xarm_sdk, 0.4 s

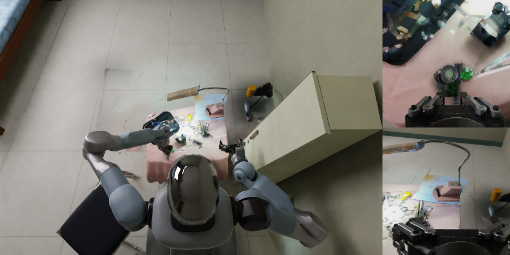R 437 -231 228, 83 7 -55, 11 -99 5, 104. L 435 152 26, 0 -1 -100, -22 -98 1, 23. Camera -95 11 1386, 47 -2 -88, -2 -100 1
right.set_servo_cartesian([437.0, -231.0, 228.1, 175.2, -56.7, 10.6])
right.set_gripper_position(850)
left.set_servo_cartesian([435.3, 152.3, 25.7, 179.6, -0.1, -12.8])
left.set_gripper_position(192)

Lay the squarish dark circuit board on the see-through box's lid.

left.set_servo_cartesian([436.6, 151.7, 44.9, 179.5, -0.1, -13.3])
left.set_gripper_position(132)
